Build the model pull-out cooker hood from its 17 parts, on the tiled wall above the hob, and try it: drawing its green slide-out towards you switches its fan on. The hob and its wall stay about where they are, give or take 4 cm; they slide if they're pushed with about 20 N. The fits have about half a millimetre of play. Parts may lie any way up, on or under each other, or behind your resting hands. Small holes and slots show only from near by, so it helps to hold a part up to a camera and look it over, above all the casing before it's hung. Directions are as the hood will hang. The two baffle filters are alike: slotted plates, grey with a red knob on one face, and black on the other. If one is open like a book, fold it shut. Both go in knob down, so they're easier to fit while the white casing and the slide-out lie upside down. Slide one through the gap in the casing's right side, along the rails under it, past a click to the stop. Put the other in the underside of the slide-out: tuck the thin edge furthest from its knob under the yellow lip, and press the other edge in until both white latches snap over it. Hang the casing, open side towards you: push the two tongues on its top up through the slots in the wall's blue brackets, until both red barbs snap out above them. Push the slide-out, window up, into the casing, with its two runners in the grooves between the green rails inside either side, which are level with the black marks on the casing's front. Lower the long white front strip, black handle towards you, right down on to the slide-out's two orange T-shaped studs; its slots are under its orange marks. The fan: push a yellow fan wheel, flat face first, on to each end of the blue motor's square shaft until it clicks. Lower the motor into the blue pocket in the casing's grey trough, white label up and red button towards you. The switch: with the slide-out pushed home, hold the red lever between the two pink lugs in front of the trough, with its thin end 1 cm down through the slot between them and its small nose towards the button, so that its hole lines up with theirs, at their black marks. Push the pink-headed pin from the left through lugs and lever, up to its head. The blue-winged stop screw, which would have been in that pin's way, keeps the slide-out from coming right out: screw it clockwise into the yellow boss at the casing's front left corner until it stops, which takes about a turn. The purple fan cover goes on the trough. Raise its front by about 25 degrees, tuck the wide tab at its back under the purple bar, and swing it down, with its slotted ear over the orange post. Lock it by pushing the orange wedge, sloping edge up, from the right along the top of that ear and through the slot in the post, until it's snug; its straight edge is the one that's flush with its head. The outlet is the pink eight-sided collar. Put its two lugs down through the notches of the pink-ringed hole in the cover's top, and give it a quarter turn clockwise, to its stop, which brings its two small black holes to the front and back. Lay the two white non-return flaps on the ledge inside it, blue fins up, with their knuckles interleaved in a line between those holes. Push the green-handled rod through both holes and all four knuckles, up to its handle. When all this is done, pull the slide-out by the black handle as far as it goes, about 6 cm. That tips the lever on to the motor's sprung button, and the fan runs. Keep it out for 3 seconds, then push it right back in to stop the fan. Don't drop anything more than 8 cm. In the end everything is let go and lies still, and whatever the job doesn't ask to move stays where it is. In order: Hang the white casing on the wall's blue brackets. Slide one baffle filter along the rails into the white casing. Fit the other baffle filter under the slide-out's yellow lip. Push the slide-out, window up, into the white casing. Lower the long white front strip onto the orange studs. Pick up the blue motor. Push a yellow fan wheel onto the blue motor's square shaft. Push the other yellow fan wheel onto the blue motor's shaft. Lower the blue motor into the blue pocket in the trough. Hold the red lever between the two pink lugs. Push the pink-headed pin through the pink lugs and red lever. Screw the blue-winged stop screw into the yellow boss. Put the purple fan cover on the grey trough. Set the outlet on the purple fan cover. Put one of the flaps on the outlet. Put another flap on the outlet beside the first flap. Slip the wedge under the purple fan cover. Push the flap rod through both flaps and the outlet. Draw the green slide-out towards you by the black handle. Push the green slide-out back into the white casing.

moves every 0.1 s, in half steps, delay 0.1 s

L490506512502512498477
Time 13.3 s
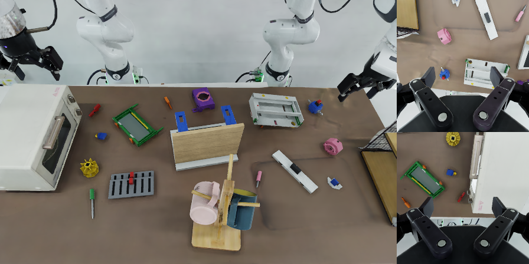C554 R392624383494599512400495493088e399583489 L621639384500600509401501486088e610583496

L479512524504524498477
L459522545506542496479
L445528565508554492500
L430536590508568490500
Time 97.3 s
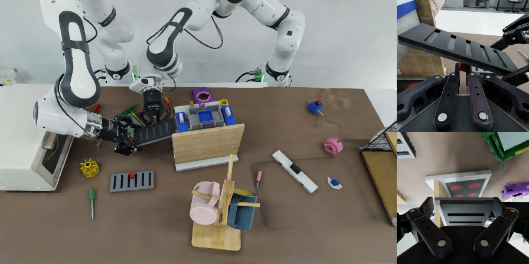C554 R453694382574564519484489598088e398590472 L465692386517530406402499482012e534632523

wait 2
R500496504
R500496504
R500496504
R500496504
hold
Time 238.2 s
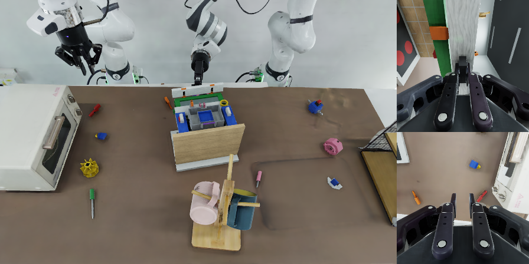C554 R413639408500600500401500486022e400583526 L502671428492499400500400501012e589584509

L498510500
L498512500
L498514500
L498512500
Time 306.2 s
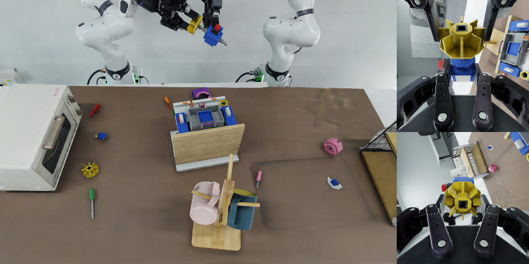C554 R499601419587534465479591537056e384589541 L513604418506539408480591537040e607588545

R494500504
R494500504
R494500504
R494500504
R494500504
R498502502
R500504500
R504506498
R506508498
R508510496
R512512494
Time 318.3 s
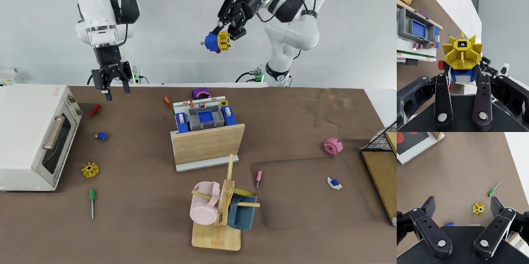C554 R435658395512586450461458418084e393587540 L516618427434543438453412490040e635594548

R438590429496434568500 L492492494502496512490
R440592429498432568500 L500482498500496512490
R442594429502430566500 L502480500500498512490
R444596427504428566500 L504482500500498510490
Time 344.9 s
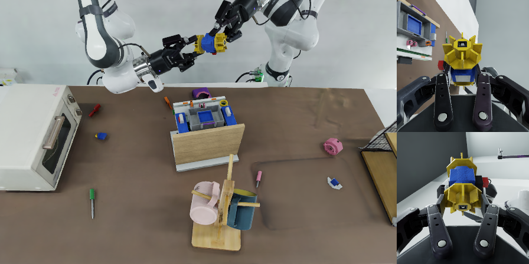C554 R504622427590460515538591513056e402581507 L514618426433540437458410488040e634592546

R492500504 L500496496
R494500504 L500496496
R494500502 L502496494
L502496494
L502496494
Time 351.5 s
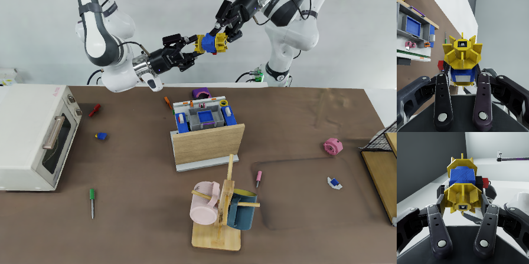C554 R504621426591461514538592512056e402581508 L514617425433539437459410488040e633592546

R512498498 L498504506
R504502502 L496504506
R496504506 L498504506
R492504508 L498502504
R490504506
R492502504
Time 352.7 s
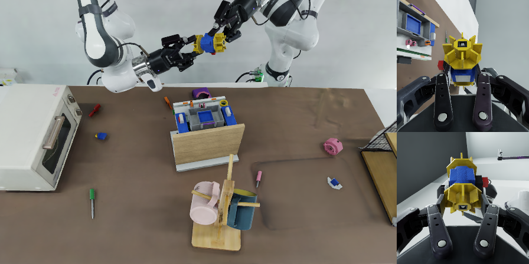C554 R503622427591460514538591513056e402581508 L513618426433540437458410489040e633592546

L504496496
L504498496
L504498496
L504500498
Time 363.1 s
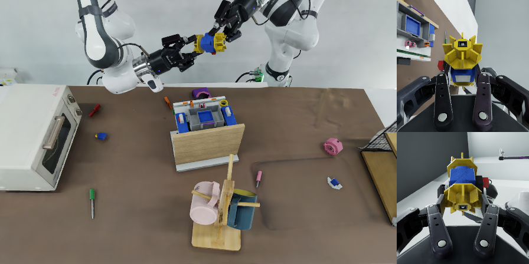C554 R503621427590459515539591512056e402581507 L513617426433539437458410489040e633592546

R498496498 L504498496
R498498498 L504498496
L504498496
L504500496
L504500496
L504500496
L504500496
L504500498
L504500498
L504500498
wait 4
R502498500
R504498500
R506498498
R508498498
R508498498
R508498498
R508498498
R508498498
R508498498
R508498498
R508498498
R508498498
R508500498
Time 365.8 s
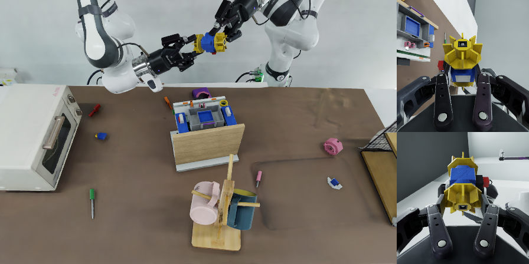C554 R503621426590459515540591512056e402581507 L514617425433539436459410488040e633592546

R506500500
R506500500
R504500502 L498502504
R504500502 L498502504
R504500502 L498502504
R504500502 L498502504
R504500502 L498502504
R504500502 L498502504
R504500502 L498502504
R504500502 L498502504
R504500502 L498502504
R506500500 L498502504
R508498498 L498502504
R510498498 L498502504
R512496496 L498502504
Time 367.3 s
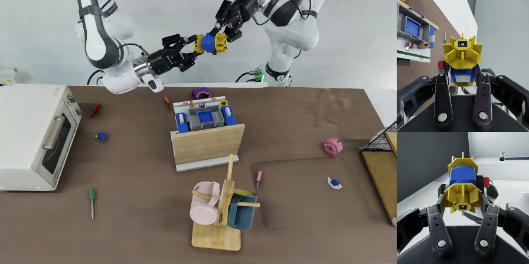C554 R504621426590459515540591512056e402581506 L514617425434539436459410488040e633592546

R512496496 L498502504
R514494494 L496502504
R512494496 L496502506
R512496496 L494502506
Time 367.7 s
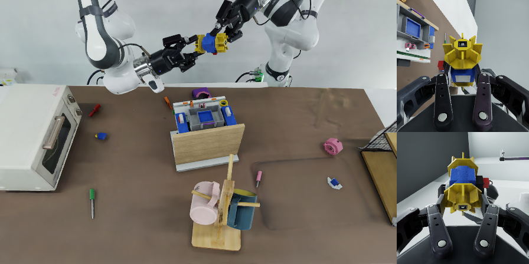C554 R504621426590459515540591512056e403581506 L514617425434539436459410488040e633592546

R510496498 L494504508
R510496498 L494504508
R510496498 L492504508
R510496498 L492504508
R510496498 L492504508
R510496498 L492504508
R510496498 L492504508
R510496498 L492504508
R510496498 L492504508
R510496498 L492504508
R510496498 L492504508
R506498500 L492504508
R500500502 L492504508
R500500502500500500514 L492504508
R500500502500500500512 L492504508
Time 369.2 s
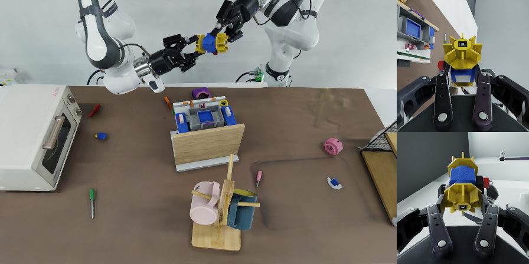C554 R505621425590459515540591512056e403581506 L515617424434539436459410488040e633592546

R500500502500500500512 L492504508
R500500500500500500507 L492504508
R490500488 L494502506
R484500482 L496500504
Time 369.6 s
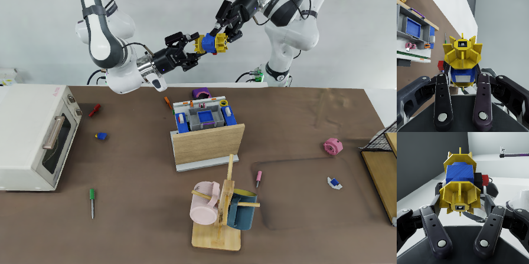C554 R507621428590459517539591513068e403581506 L514617425434539436458410488040e633592546

R484500482 L498500504
R488500486
R494502492
R498502498
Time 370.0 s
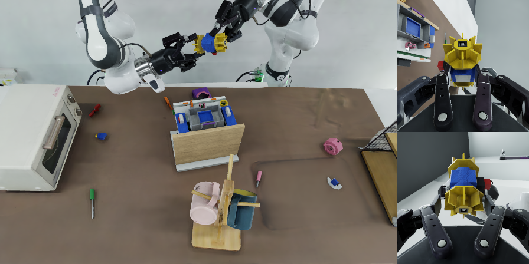C554 R505620426590458515540591512068e403581506 L514617425434539436458410488040e633592546

hold
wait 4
R492506500 L500500500
R482510498
R468516497
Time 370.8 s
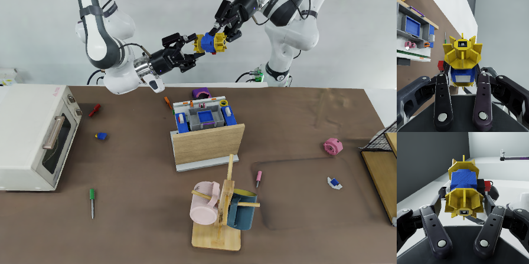C554 R505620425590458515540591512068e402581506 L514617426433539436458410489040e633592546

R456522497 L498500500
R438528499498498506500
R422534500496496510500 L498500498
R406534498493496526500 L496506490514492502490
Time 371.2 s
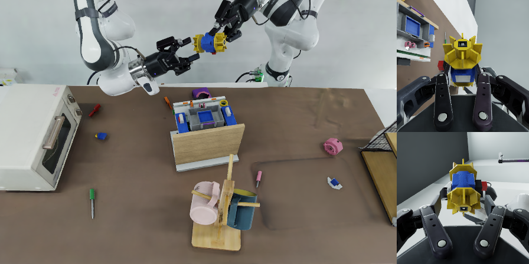C554 R499623423591460513539591512068e402581506 L514617426433539436458410489040e632592546

R394532496491496538500 L496512480528484503490
R380524495489496556500 L495518460548472507490
R372518493486496572500 L493518442562462509490
R368512489484498584500 L490522428570456510490
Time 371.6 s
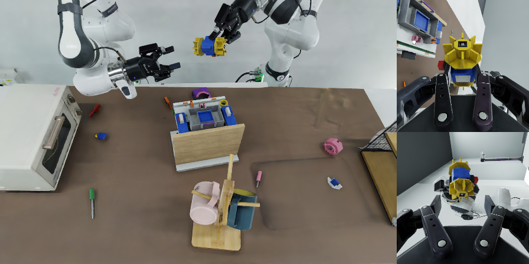C554 R483631420596478516521597509068e400581509 L514620425437548439460412473040e629592547

R368508487484500588500 L484528418576452510490
R372510485484500590500 L478534413578452512490
R374514483484500592500 L476538409580452514490
R376518481484500592500 L474542409580452514490
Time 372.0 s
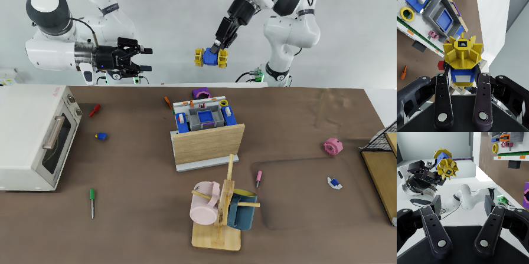C554 R463633418596523517477597500068e399582520 L514625417448567447473429435040e616588545

R378520477484500592500 L474544409580452514490
R379520475484500592500 L474548407580452512490
R381518475484500592500 L476552407582452512490
R381514475484502590500 L478556409576454512490
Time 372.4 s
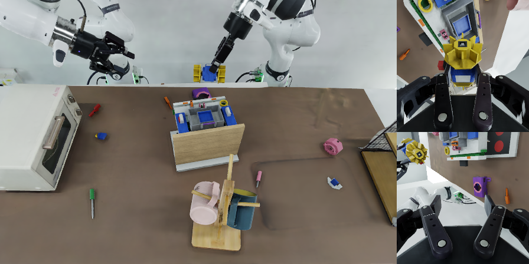C554 R444636415575565513436576492068e401582524 L513633407454582466494459409040e606583529

R382512477486502590500 L482560412570458510490
R388510479486502584500 L484564424554466509490
R394508482486502580500 L487566436542474507490
R406506486488502570500 L493560452528482507490
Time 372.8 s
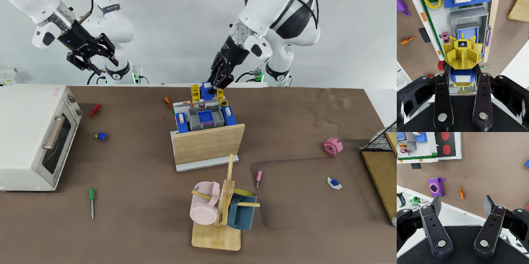C554 R428638411540591507409540487068e404583525 L512644396455588485513489401040e601582510

R416504488489502564500 L497554466518488504490
R430502492491502552500 L499528478510490504490
R440500497491502546500 L498508484506490504490
R456498501493502532500 L498494486504492506490
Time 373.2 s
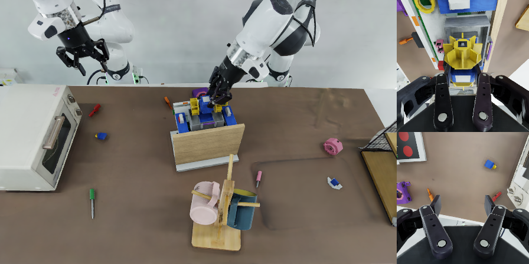C554 R418639408511599502402511486068e406583526 L511653392456589491515498401040e599583502

R468496503496502520500 L498492486504492506490
R474496503498502512500 L500492486504492506490
R476498503498504510500 L500492486502492504490
R476498503498504508500 L500494486502492504490
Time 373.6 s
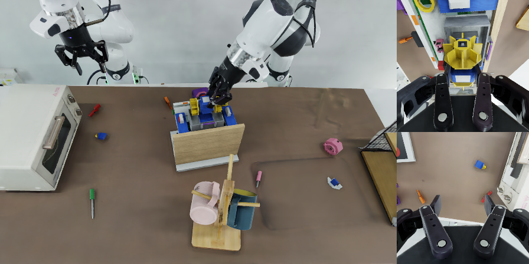C554 R416639408504600501401504485068e407583526 L511653392455589491516498401040e599583501

R478498503498502508500 L498496490502494502490
R484498506498502506500 L496498496
R490500506 L494502498
R496502506 L494502498
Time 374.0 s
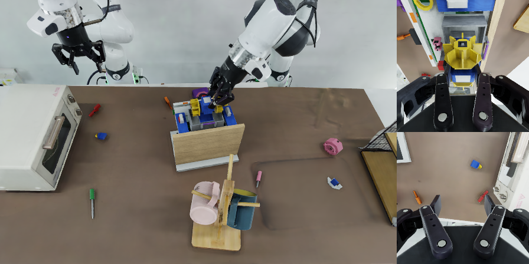C554 R414639408501600500401501486068e408583527 L511652390454588490519499402040e599583501

R498504504 L496502498
R500504504
R500504502
hold
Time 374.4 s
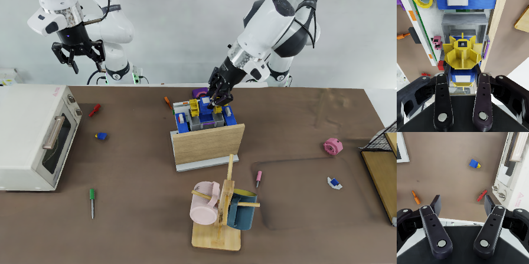C554 R413639408500600500401500487068e408584528 L511652390454588491519500402040e599583501

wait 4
L502506502
L502512502
L502516502
L504516502
L504514502
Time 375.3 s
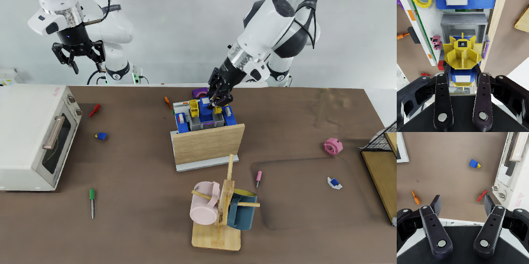C554 R413639408500600500401500487068e408584528 L511652390454588491520500402040e599583500

L504510504
L504508504
L504508504
L504508504
L504506506
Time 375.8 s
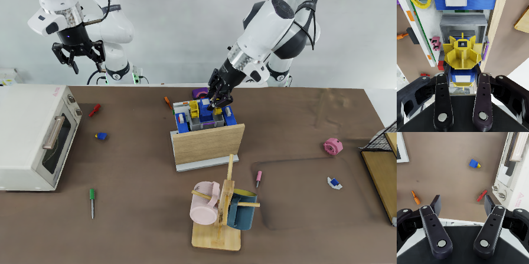C554 R413639409500600500401500487068e408584528 L511653390454588491520500402040e599583500

L502504506
L502500504
L502498504
L502498504
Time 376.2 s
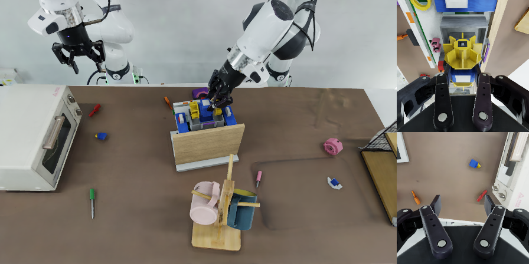C554 R413639409500600500401500487068e408584528 L511654390454588491520500402040e599583500

L502498504
L502498504
L502496504
L502496504
L502496504
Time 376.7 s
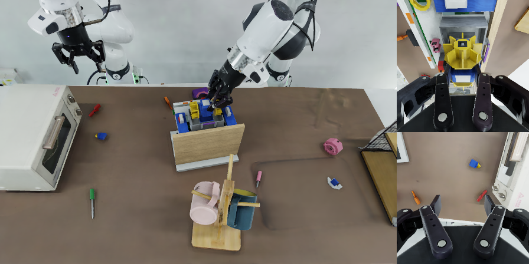C554 R413639409500600500401500487068e408584528 L511654390454588491519500402040e599583500

L502496504
L502498504
hold
hold
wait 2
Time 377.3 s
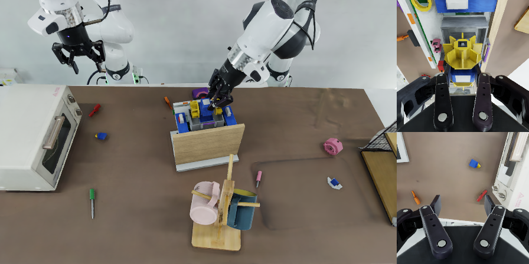C554 R413639409500600500401500487068e408584528 L511654390454589490519499402040e599583501

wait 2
L500506498
L500510498
L500516498
L500518498
L498520496
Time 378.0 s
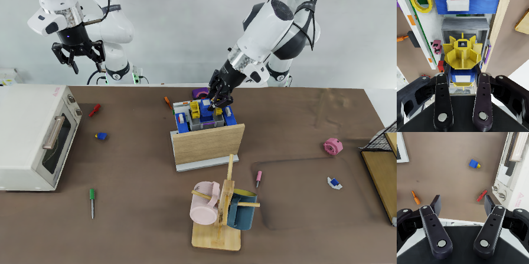C554 R413639408500600500401500487068e408584528 L511655391454588491519500402040e599583501

L498520496
L496520496
L494520496
L494516496
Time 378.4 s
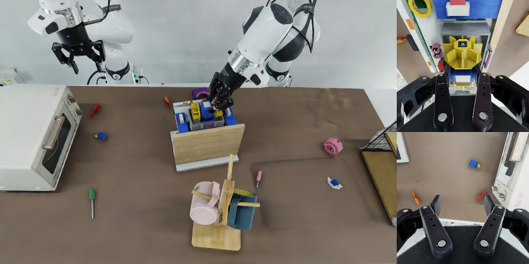C554 R413639408500600500401500487068e408584528 L512658391455589490520499402040e599583501

L494510494
L494506494
L494504494
L494504494
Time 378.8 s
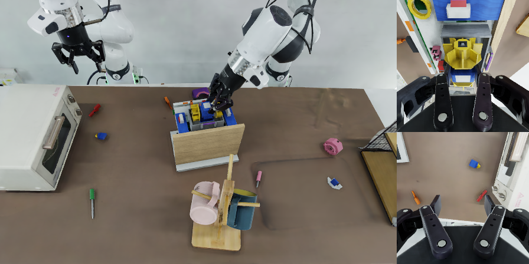C554 R413639408500600500401500487068e408584528 L512659391455589490520499402040e599583501

L494504494
L494504494
L494504494
L494504494
L494504494
L494504494
L496502494
L496500494
L498496496
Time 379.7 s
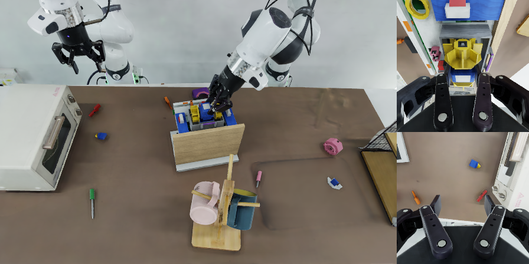C554 R413639408500600500401500487068e408584528 L511660391454588490520499402040e599583500

L498494498
L498496500
hold
hold
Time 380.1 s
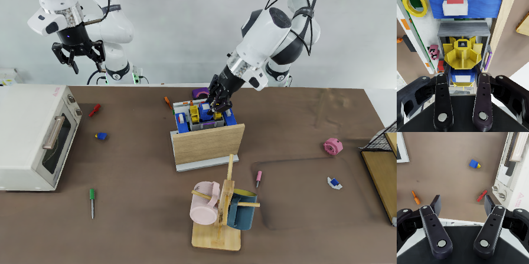C554 R413639408500600500401500487068e408584528 L511659390454588490519499402040e599583499

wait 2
L502502500
L502504498
L500506500
L500506500
L498504502
L498504504
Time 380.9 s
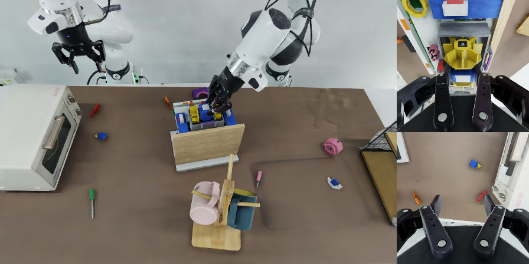C554 R413639408500600500401500487068e408584528 L511660390454588491519500402040e599583499

L500502504
L502504504
L504504502
L506506502
L506506500
L506506500
L506508498
L504508498
L502510498
L500510498
L500512500
L500512502
L502514502
L504514500
L504518500
L504520500
L504524500
L504526500
L504526500
L504526500
L504526500
L504526500
L504526500
L504526500
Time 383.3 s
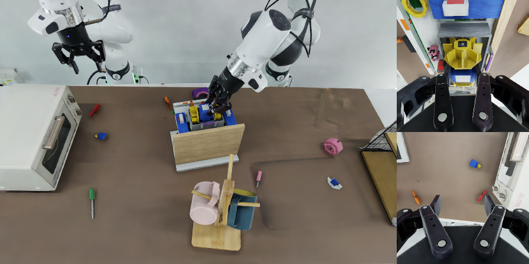C554 R413639409500600500401500487068e408584528 L511660390454588491519500402040e599583499

L504526500
L504526500
L504526500
L504526500
L504526500
L504526500
L504526500
L504522500
L502520500
L502516500
L502512500
L502510502
L502506502
L502502502500500496490
L502500502
L506500502
L508502502
L508502502
L508502500
L506502498
L504504498
L502504500
L500504500
L500504502
L502504504
L504504506
L506506506
L506506504
L508506502
L508506502
L508506500
L506506498
L504508498
L502508500
L500508500
L500508502
L502508504
L504508506
L506510506
L506510504
L508510502
L506510502
L504510502
L504514502
L504516502
L504518502
L504522502
L504524502
L504528502
L504528502
L504528502
L504528502
L504528502
L504528502
L504528502
L504528502
L504528502
L504528502
L504528502
L504528502
L504528502
L504528502
L504524502
L504520502
L504516502
L504514502
L502510502
L502506502
L502502502
L502498502
L504500502
L506500502
L508500504
L510502504
L510502502
L508502498
L506502498
L504502496
L500504498
L498504500
L500504504
L500504506
L502504506
L506504508
L508506506
L510506504
L510506500
L508506498
L506506498
L504506496
L500508498
L498508500
L500508504
L500508506
L504508506
L506508508
L508510506
L510510504
L508510504
L504510502
L504514502
L504516502
L504520502
L504522502
L504526502
L504528502
L504528502
L504528502
L504528502
L504528502
L504528502
L504528502
L504528502
L504528502
L504528502
L504528502
L504528502
L504528502
L504528502
L504522502
L504516502
L504512502
L504506502
L504500502
L504494502
L504494502
L504494502
L504494502
L504494502
L504494502
L504494502
L504494502
L504496502
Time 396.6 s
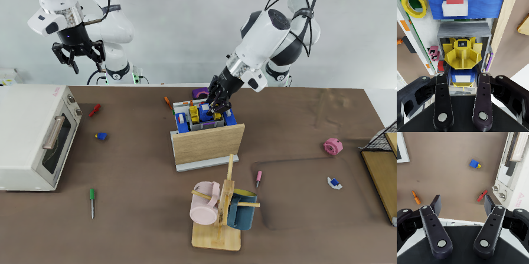C554 R414639408500600500401500487068e408584528 L511660390454589491518499402040e599583499

L504496500
L502494498
L502494498
L500494500
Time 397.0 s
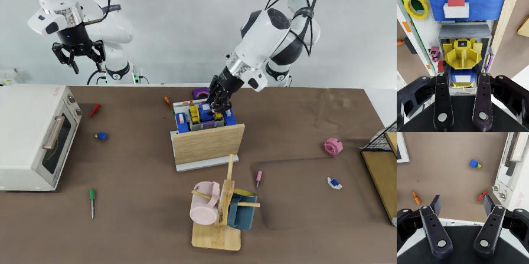C554 R414639408500600500401500487068e408584528 L511660390455589491519500402040e599583499

hold
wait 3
L502502502500500498490
L502504502500500496490
L500504504
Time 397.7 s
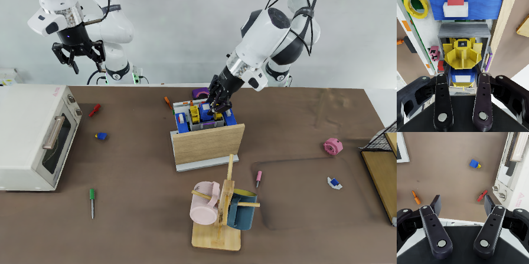C554 R414639408500600500401500487068e408584528 L511660390456589491519500402040e599583499

L498504504
L498504506
L498504506
L500504506
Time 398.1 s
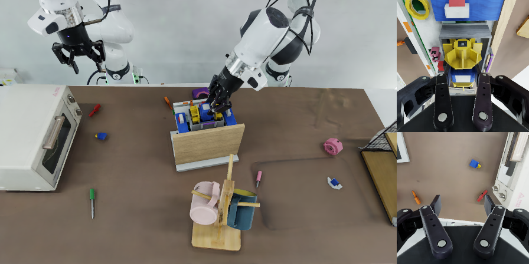C554 R414639408500600500401500487068e408584528 L512660390457590491519500402040e599583499

L504504504
L506504502
L508504502
L508504500
L508504498
L508504496
L508506496
L506506494
L502506494
L500506494
L498506492
L496506494
L494506494
L492506494
L490506496
L490506498
L490506500
L490506500
L492506502
L494506502
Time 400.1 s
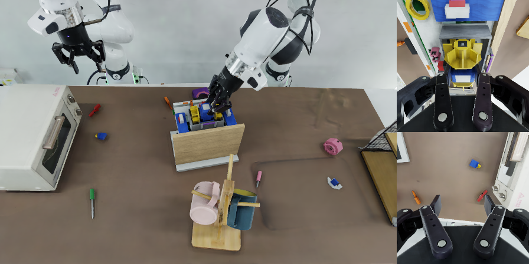C554 R414639408500600500401500487068e408584528 L511660391457590491519500402040e599583499

L496506502
L498508502
L500508504
L502508502
L504508502
L504508502
L504508502
L504508502
L504508502
L504506502
L504506502
L504506502
L504506502
L504506502
L504506502
L504506502
L504506502
L504504504
